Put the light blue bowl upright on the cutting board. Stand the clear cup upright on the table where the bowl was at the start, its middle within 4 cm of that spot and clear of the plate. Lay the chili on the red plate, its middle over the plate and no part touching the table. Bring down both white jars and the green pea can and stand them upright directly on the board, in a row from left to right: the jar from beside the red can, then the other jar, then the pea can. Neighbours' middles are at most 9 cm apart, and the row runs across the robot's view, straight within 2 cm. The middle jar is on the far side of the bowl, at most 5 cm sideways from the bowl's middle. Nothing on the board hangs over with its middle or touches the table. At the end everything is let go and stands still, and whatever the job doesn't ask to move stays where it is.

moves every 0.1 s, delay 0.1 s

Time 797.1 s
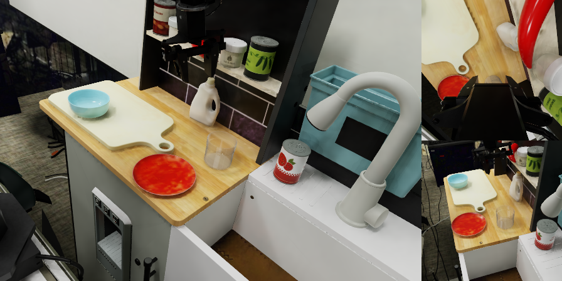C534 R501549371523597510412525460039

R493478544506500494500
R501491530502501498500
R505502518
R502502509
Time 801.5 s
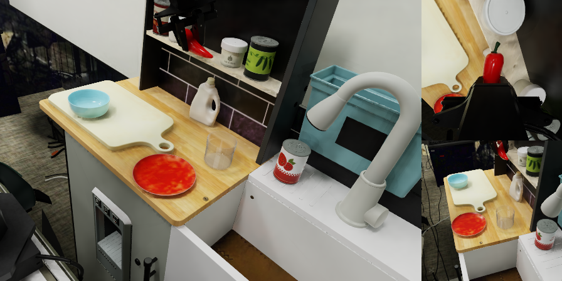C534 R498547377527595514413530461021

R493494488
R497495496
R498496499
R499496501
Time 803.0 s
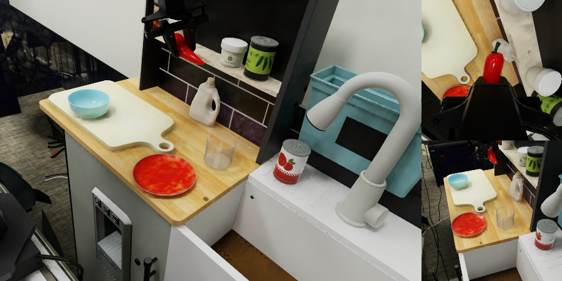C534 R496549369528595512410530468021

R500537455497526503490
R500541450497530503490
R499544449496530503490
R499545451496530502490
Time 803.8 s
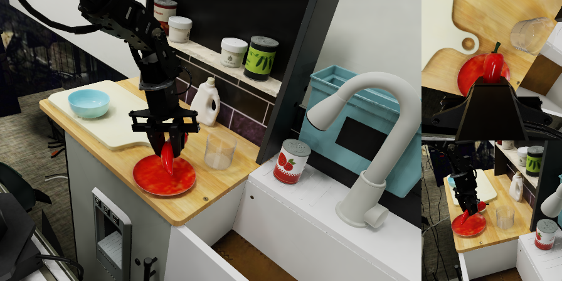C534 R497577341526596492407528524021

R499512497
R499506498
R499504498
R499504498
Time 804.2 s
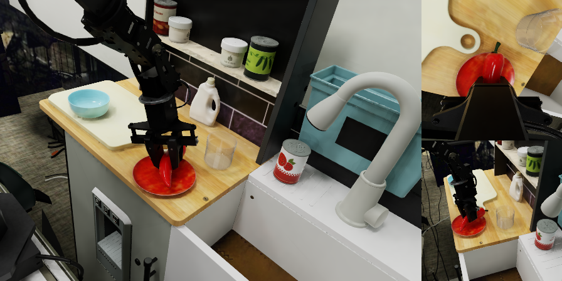C534 R497580340526596492407527524021

R499503499
R498504498
R499502498
R499502499
hold
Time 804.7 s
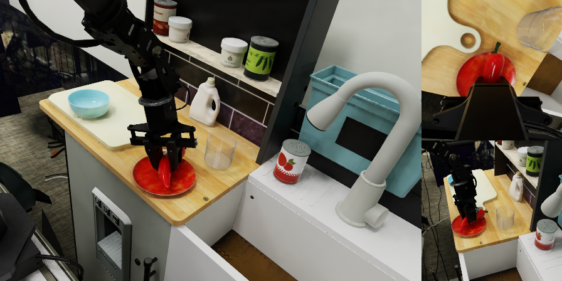C534 R497580340525596491407527524021

hold
hold
hold
R499490502500500500535
R498480506500499500535
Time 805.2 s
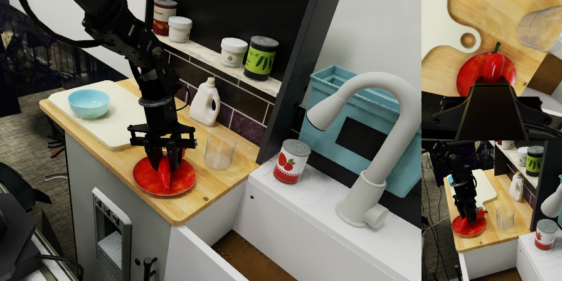C534 R497580340525596491407527525028

R505467510504502499527
R512457512508505497507
R523450520515509495500
R529449526520512495500
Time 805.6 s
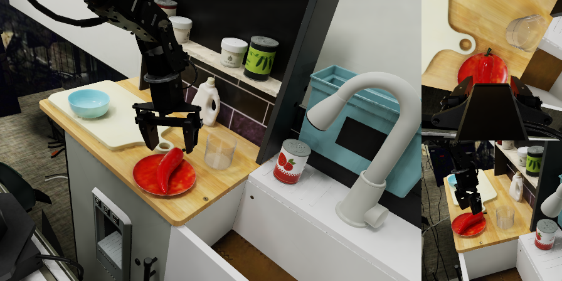C534 R500568345525597497409525534054

R533451527521513496500
R533455527520513497500
R532456527520512498500
R530455526520511499500
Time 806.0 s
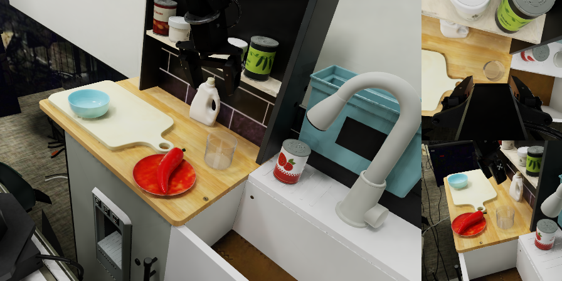C534 R513546357534591523419516556054

R526465521516509501500
R522471517513506501500
R514482511508504502500
R508489506505503502500
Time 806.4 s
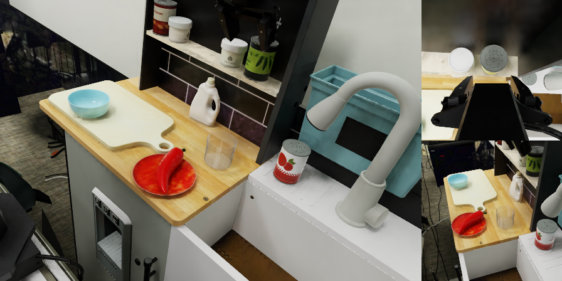C534 R522534365537586537425504566054

R503495503502501502500
R500498501
hold
hold
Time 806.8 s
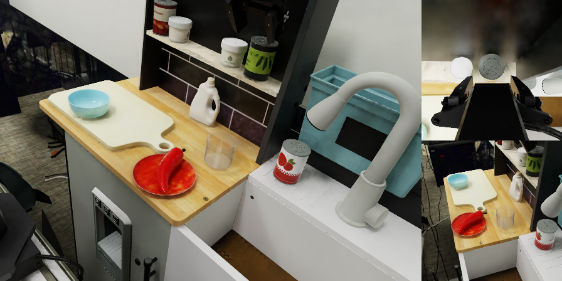C534 R523533366536585538425502566054

hold
R501502505
R504505510
R506512514
R508516515
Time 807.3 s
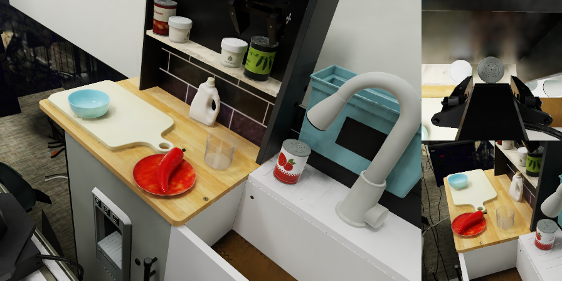C534 R525535367535586537426501568054

R507514512
R505509509
R502503507
R501500505
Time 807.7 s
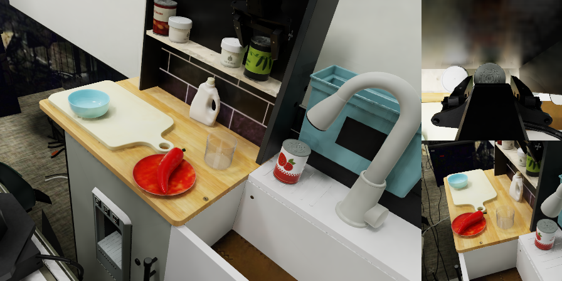C534 R528539370533587536427500568054

R500499503
R500498503
R500499503
R500499503
R499499503
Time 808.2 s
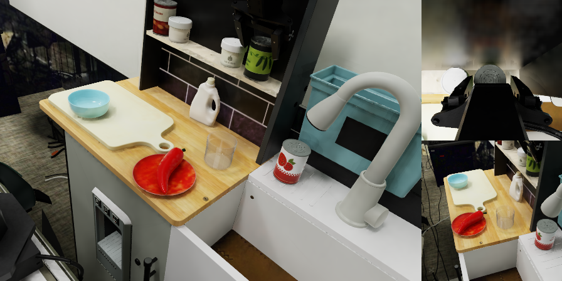C534 R528539370534587537426500568054

hold
hold
hold
hold
R500500500500500500476
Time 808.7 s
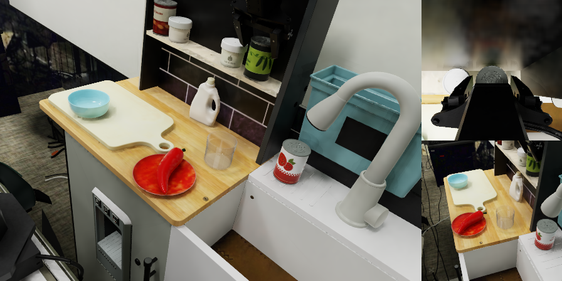C534 R528539370534587537426500567054

R501500500500501500476
R501500499500500500487
R500500499500500499488
R500500500500500499488
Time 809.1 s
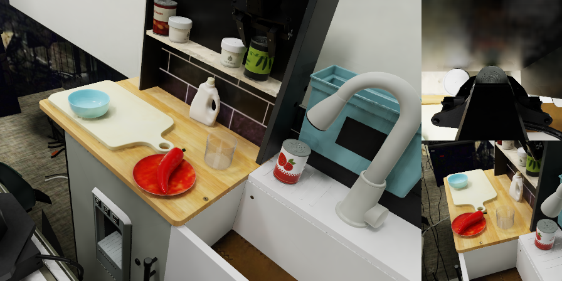C534 R528539371534586537427500568043

hold
R495492495
R489485490
R481486480
R475489472
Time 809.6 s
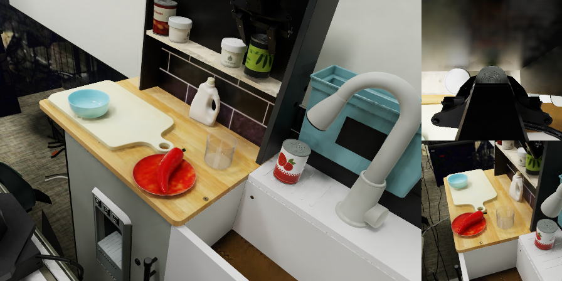C534 R525537368534586537427500568043

R477493476
R483493484
R492495492
R498496497
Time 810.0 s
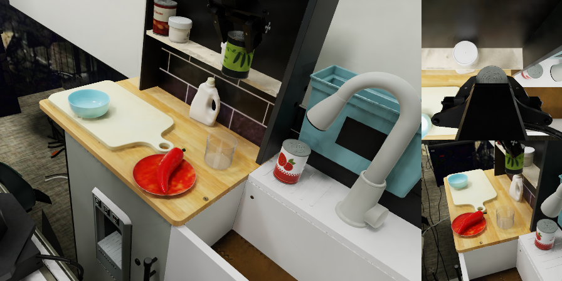C534 R517536362534587536426501567043

R500497498
R500498498
R500498498
R500498498
R500498498
R499499499
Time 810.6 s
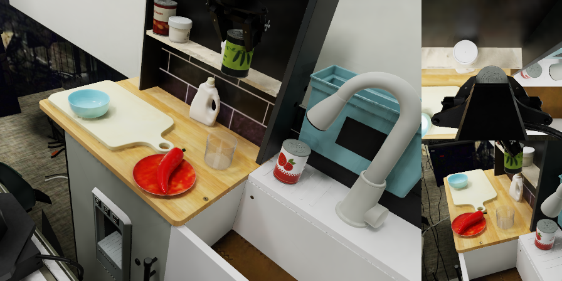C534 R517535362534587537426501567043

hold
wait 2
R493504504500499501490
R487508508500498500490
R476519512500496500490
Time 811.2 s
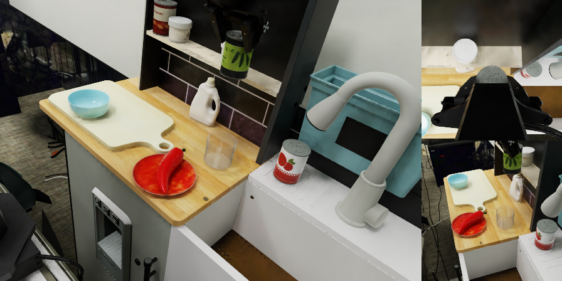C534 R516537361534586537426501567043

R467528515500494500490
R458535518499492501490
R453538520499490501490
R452543520499489500490
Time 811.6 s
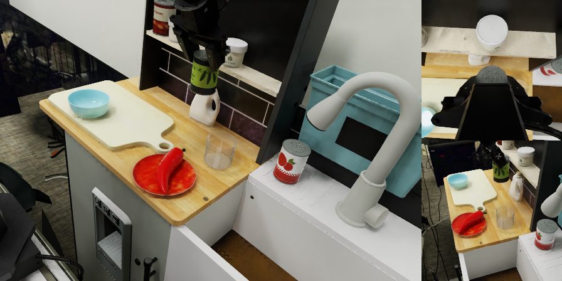C534 R502551368530586541420500560043

R453547519499489500490
R464542514499492501490
R474537509498495501490
R487529503497497501490
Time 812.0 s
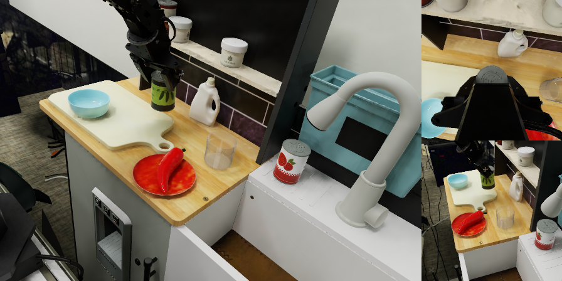C534 R488564374529584546415500553043

R493522501497498502490
R498511500
R498506500
R498504500
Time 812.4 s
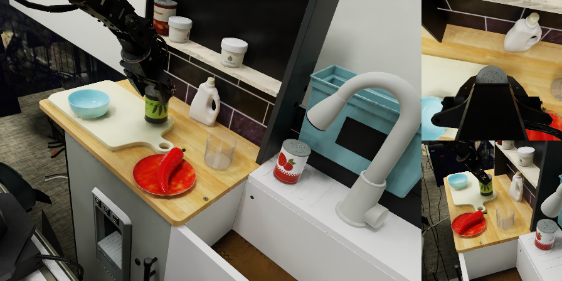C534 R487568374528585545414500552043

R498504500
R498504500
R498503501
R499503501
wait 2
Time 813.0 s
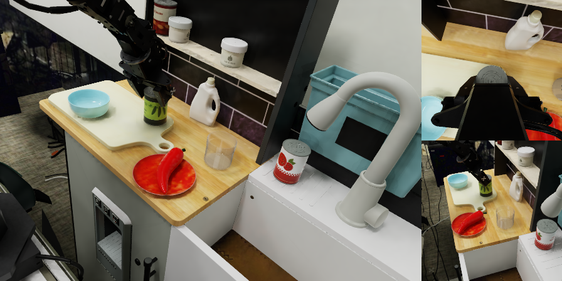C534 R487569374527585544414500551043

R500500500500500500514
R500499500500500500514
R500490500500500500509
R500479499
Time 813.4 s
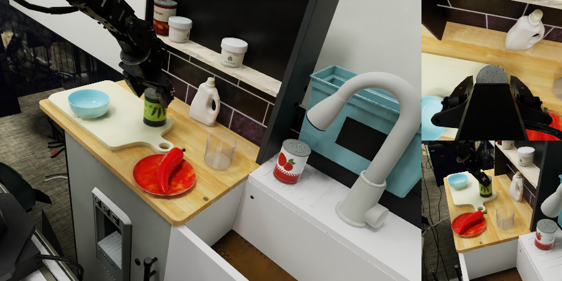C534 R487569374527586544414500551055

R504466494500502499500
R510457489501503499500
R528456491504507498500
R543462492504511497500
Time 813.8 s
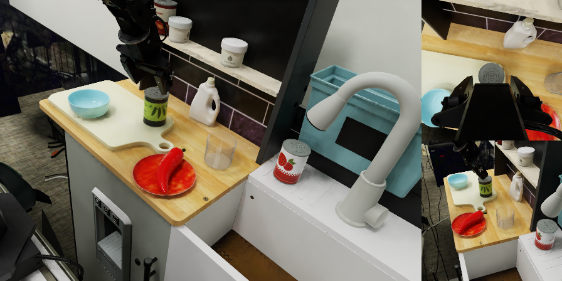C534 R489558372527586542415500553055

R551464494502513498500
R551465496501511499500
R542470502501507499500
R532481507500505501500
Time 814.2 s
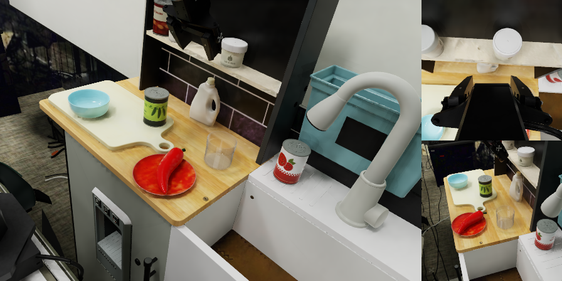C534 R507541372537583542424501565055

R520488508
R512494506
R506498501
R503500498
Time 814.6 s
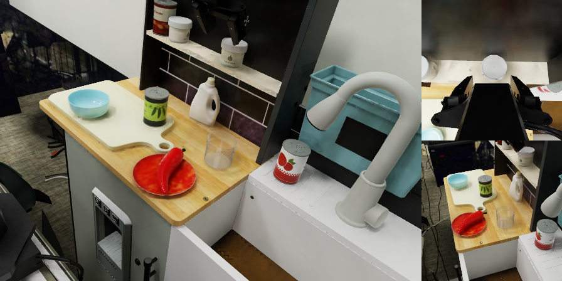C534 R513538376537583542425500566055

R501501497
R501499498
R501500497
hold
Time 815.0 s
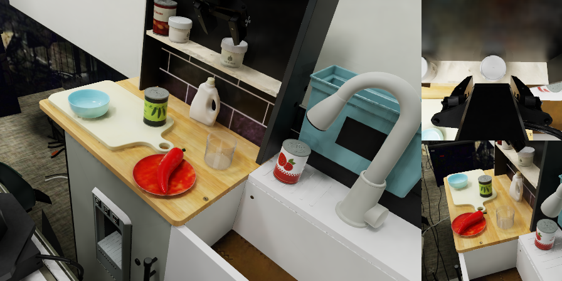C534 R513538375537583542425500566055

hold
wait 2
R503503503
R507505507
R508510512
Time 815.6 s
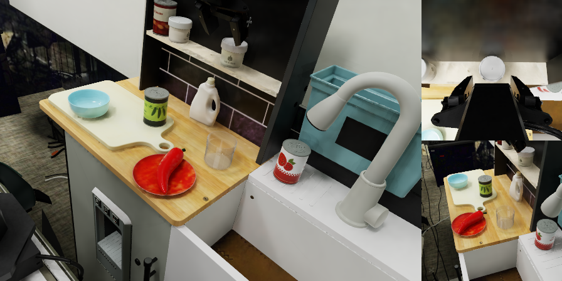C534 R514538376537583541425500566055

R508515516
R506514513
R505509511
R503503506
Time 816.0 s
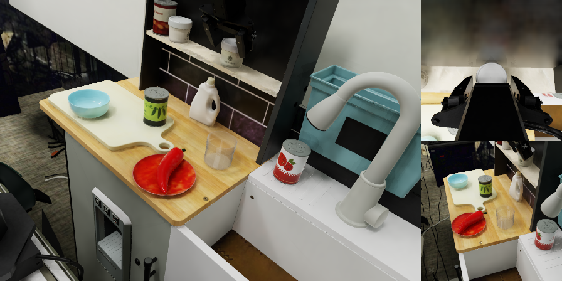C534 R517544379535585539425500566055

R501500504
R501499502
R501499502
R501499502
R501499502
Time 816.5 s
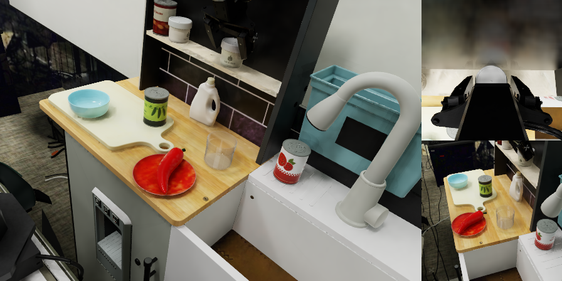C534 R518544380535585540425500566055

hold
hold
hold
hold
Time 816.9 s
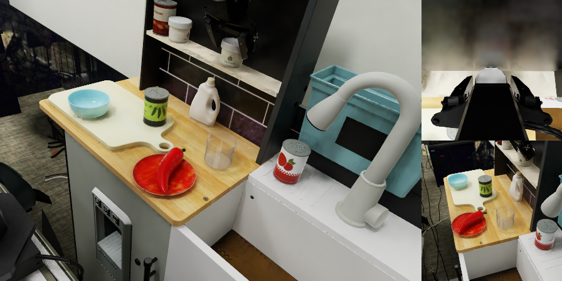C534 R518544380536584540426500567055

R500499501500500499477
R500499501500500499477
R499500501500500500488
R499500500500500500489
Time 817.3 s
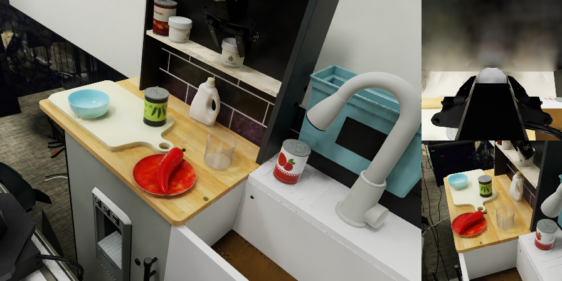C534 R518544380536584540426500567044

R500500500500500500489
R500500500500500500489
R495493495
R489485489
R482486479
R476489472
R479492476
R485493482
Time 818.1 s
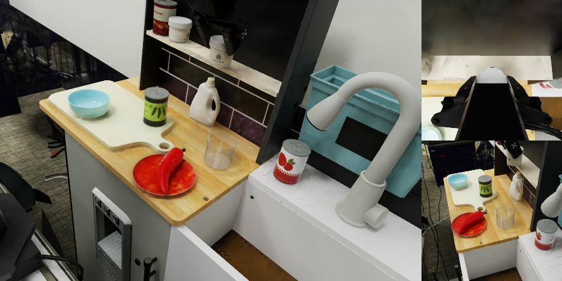C534 R510542372535585539426500567044

R493495491
R498495496
R500496498
R500497498
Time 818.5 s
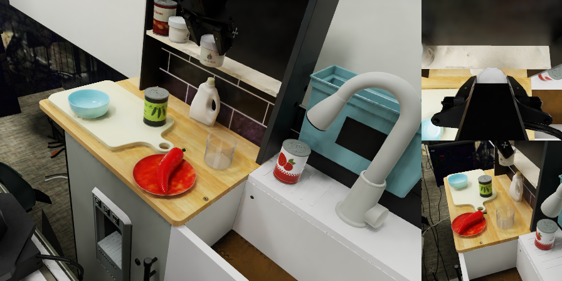C534 R509541370536585539426500567044

R500497498
R500497498
R500498498
hold
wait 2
